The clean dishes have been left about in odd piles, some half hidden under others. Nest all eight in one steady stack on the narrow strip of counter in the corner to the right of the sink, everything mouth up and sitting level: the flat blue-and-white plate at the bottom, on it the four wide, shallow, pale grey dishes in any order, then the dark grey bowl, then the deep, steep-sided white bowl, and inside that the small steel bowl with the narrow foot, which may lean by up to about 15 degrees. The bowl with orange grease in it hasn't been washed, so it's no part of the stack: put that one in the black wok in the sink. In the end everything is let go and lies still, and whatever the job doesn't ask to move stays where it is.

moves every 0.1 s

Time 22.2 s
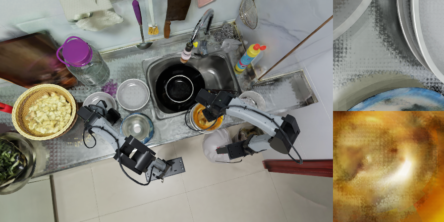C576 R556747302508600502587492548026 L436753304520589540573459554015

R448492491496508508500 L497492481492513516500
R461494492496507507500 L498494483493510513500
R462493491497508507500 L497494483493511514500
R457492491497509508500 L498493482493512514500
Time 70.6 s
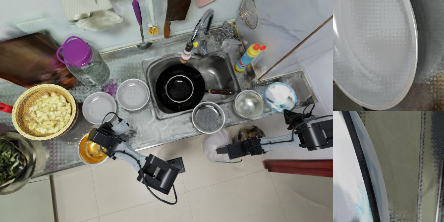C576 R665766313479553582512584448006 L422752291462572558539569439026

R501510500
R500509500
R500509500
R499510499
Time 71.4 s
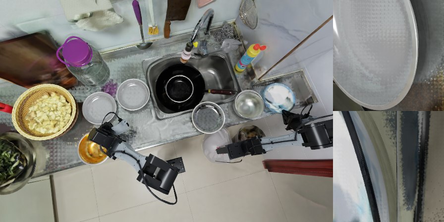C576 R665770314479553582512585449006 L422752291462572558539569439026

R499504498
R499504498
R499504498
R499504498
R499504498
R499505498
R499504499
R499503499
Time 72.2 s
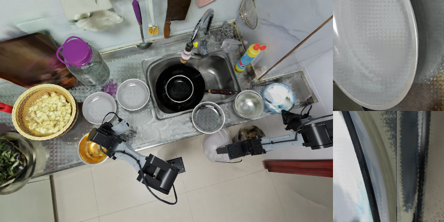C576 R665770314478552583512586450006 L422752291462572558539569439026

R500503499
R500503499
R500503499
R500503499
R500503498
R500503498
R500503499
R500503499
R500503499
R500503499
R500503499
R500503499
R500503498
R500502498
R499502498
R499502498
R499502499499500500521 L499510505499499500520
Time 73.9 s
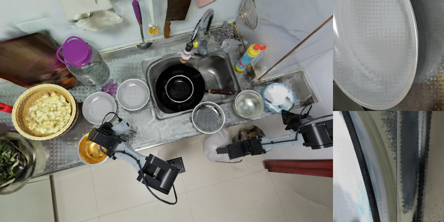C576 R665770314478551583512586451009 L421752291461572558538570439031

R499502499499500500521 L497520510500498500520
R500501498498500500514 L497532512499497498510
R500503496497500500500 L499542510497495494500
R503498486496500499500 L498538509497495494500
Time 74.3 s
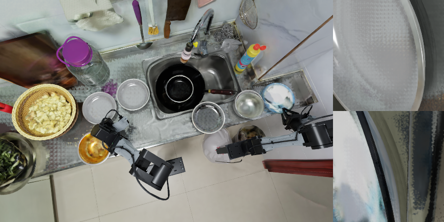C576 R664769314477548585510588453026 L420759297459570559537571440046

R506492476496500499500 L496531510498494495500
R513486470496500495500 L494525509498495496500
R519484469497498490500 L493523509498496496500
R505481483496493489500 L491519508499497498500
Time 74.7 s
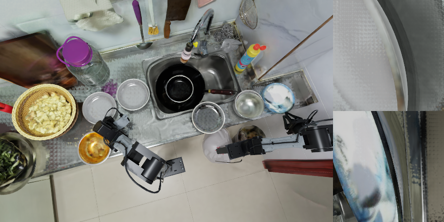C576 R664764307476546586503588453026 L419766299460572556540569440046

R490480497494489488500 L489513510
R484481504493488489500 L489508510
R478482511493488491500 L490504508
R471486514492488495500 L490500507
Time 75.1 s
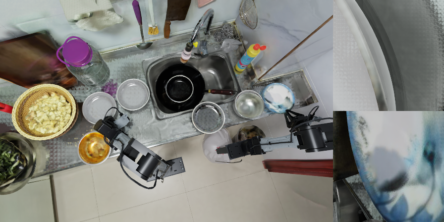C576 R660756310472548583515588455026 L419770301460573555541568440046

R465487516491488498500 L490498506
R473491511491492499500 L491498506
R474492510490493499500 L491498505
R472491512490492500500 L491498505
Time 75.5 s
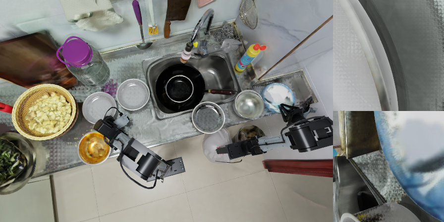C576 R651751317464550579522587455026 L418770301460573555541568440046

R467488516490491499500 L491498505
R475491510491494499500 L491498505
R475491509490494499500 L491498505
R472492510490493499500 L491498505
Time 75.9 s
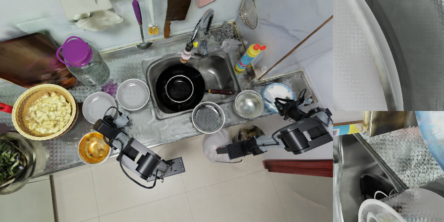C576 R641745323456552573526586455026 L417769301459572556541569440046

R467489514490491498500 L494499504
R478492509491494497500 L497501502
R478492507491494497500
R475491507491493496500
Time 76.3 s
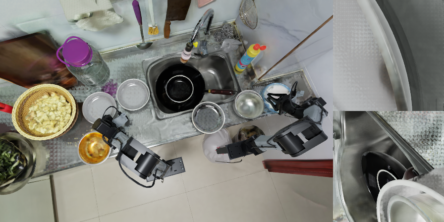C576 R632743327448553567528585455026 L417769302459572555542569441046

R469487510492490495500
R481489508493494494500
R480491505493493494500
R474492503493492493500
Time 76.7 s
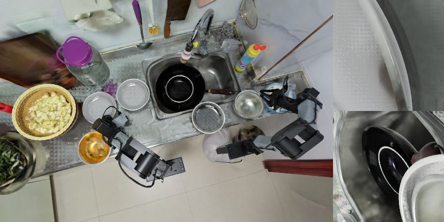C576 R621739330440555558532583455026 L416769302459572555542569441046

R467491504494489493500
R479492503495493493500
R479495500495493493500
R474496498495491493500
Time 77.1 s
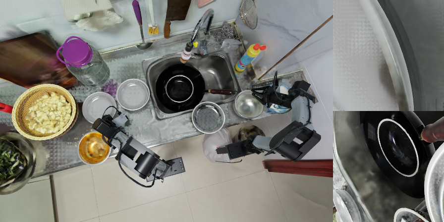C576 R608737331432557547539581457026 L416769302459572555542569441046

R466495496495488493500
R477497497496492492500
R478499496496492492500
R474500493497491492500
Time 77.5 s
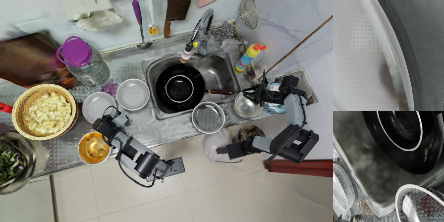C576 R596736329426558534545580460026 L416769302459572555542569441046

R467501491497488492500
R478501493498492493500
R478504492497492493500
R474506491497491492500
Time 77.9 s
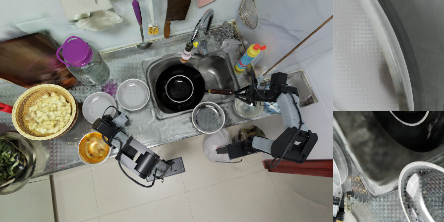C576 R584736326422559522550579465026 L416769302459572555542569441046

R467506488496489492500
R466507487496489493500
R467508487496489493500
R467509488496490492500
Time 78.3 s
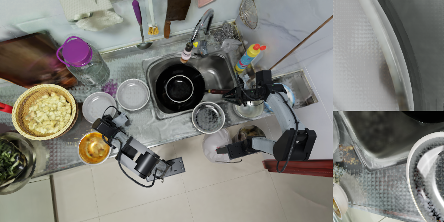C576 R572736322420560509555578472026 L416769302459572555542569441046

R467510489496490492500
R467511490496490492500
R466509492496490492500
R478506498498494492500
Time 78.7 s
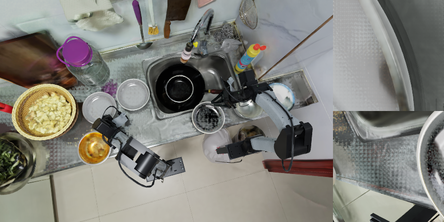C576 R557739316421561490561576477026 L416769302459572555542569441046

R477503501500494493500
R472503501501492493500
R464504498501489493500
R474504501502493493500
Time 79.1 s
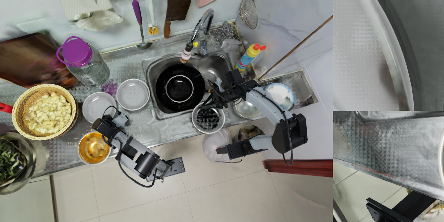C576 R546739312424561477565574483026 L416769302459572555542569441046

R473504502503494493500
R469504503504493493500
R461505502503491493500
R471505505503494494500
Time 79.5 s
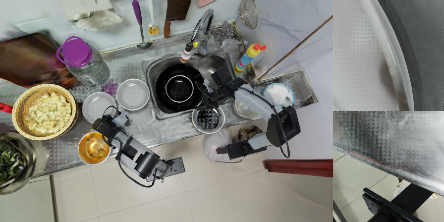C576 R535740310428562467568573489026 L416769302459572555542569441046

R471505508505496494500
R467505511506496494500
R459506511506495494500
R469507510506497494500
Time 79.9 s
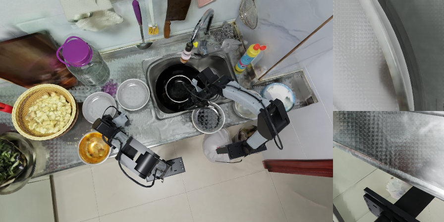C576 R523742310432562461569572495026 L416769302459572555542569441046

R470508515507499495500
R467507520509501495500
R460508523510501495500
R470508518508502494500
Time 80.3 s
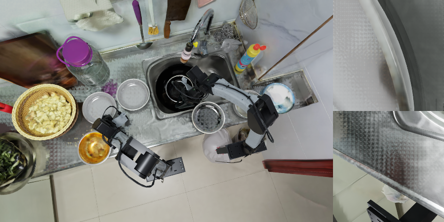C576 R512744313434564460569572500026 L416769302459572555542569441046

R472509523509505495500
R470510529511507495500
R465511533512508495500
R473510527510508495500
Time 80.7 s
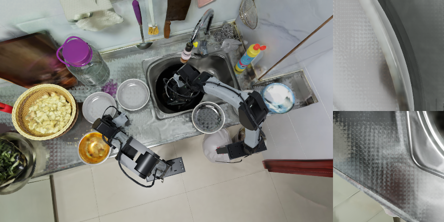C576 R502746319433566466569572503026 L416769302459572555542569441046

R474510530511509495500
R472509535512511495500
R469510538513512496500
R475510532511511495500
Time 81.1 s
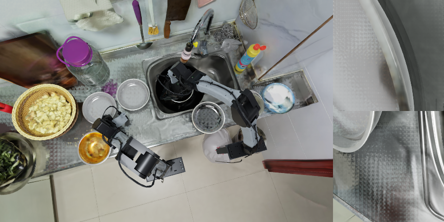C576 R493749326431568474569572504026 L416769302459572555542569441046

R479509529510511495500
R481507528510510496500
R482505527510509496500
R485505524509509496500
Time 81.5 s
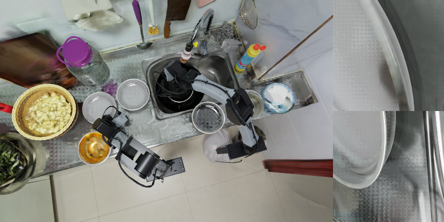C576 R488751331430569480570571503026 L416769302459572555542569441046

R487504522509508496500
R489504520509508497500
R489503519508507497500
R490503518508507497500
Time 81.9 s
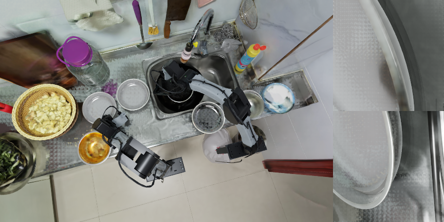C576 R485752335430570485570571504026 L416769302459572555542569441046

R490503517507507497500
R491503517507507496500
R492501516507506497500
R495500514507506497500
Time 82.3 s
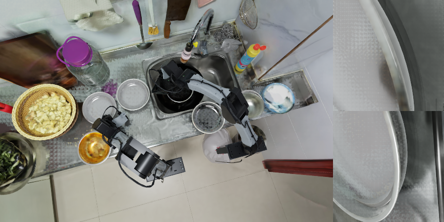C576 R483753336430570487570571504026 L416769302459572555542569441046

R497501512506506497500
R497501511506505497500
R497501511506505497500
R497501511506505497500
R497501510506505497500
R497501510506505497500
R498501510506505497500
R498501511506505497500
R498501511506505496500
R498501511506505496500
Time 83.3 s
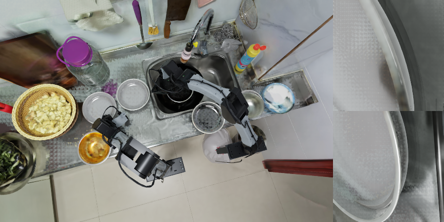C576 R483753337430570488570571504026 L416769302459572555542569441046

R498501511506505497500
R498501510505505497500
R498502510505505497500
R498501510505505497500
R498502510505505497500
R498501510505505497500
R498502510505505497500
R498501510506504497500
R498501510506504497500
R498501510506504497500
R498501510505505497500
R498501510505505497500
R498501509505504497500
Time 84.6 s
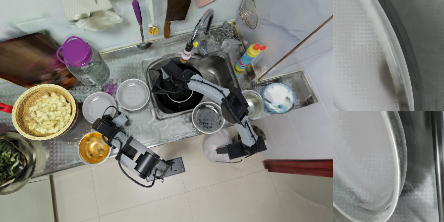C576 R483753337430571489571571503026 L416769302459572555542569441046

R498501509505504497500
R498501509505504497500
R499501508504504497500
R499502508504504497500
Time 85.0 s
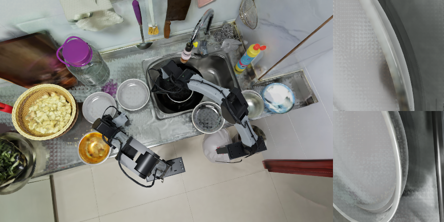C576 R482752337430571489571570504026 L416769302459572555542569441046

R499502508504504497500
R494511507504504497526
R488520507504503498526
R484526506504503497512
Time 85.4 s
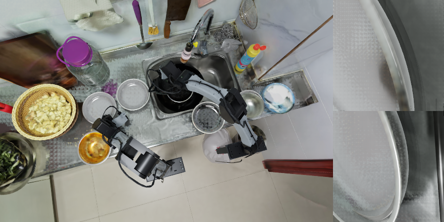C576 R480756337430571489571571504051 L416769302459572555542569441046

R483528505503504497500
R488516507504504498500
R488510508504505498500
R487507510505505498500
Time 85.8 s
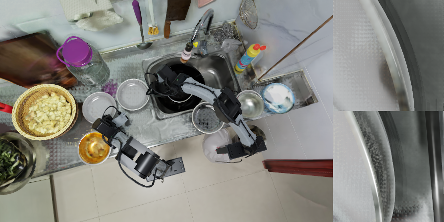C576 R477762336431571488571570504052 L416769302459572555542569441046

R489506510505505498500
R490508508504504498500
R490508509504504498500
R490507509504504498500
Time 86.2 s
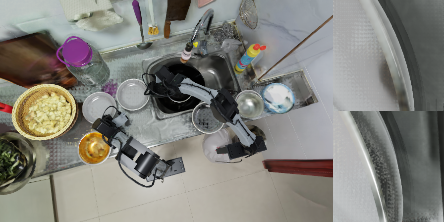C576 R474765336431571489571570504052 L416769302459572555542569441046

R493505508504504498500
R493505507504504498500
R492505508504505498500
R491506508504505498500
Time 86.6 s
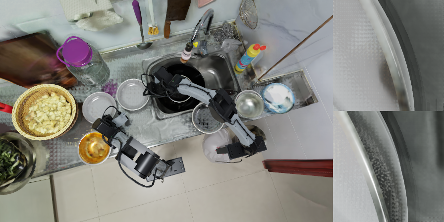C576 R472766336431571489571570504052 L416769302459572555542569441046

R492507508504505498500
R494505508505504498500
R496502509505504498500
R497500510505504498500
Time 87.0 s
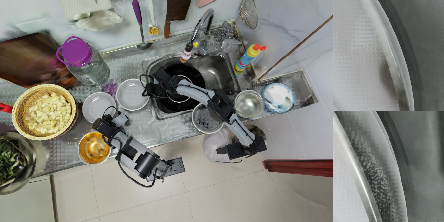C576 R471767336431571489572570504052 L416769302459572555542569441046

R497500510505504499500
R498501509504504498500
R498502508504504498500
R499503508504504498500
R499503508504504498500
R499503508504504498500
R499503508504504498500
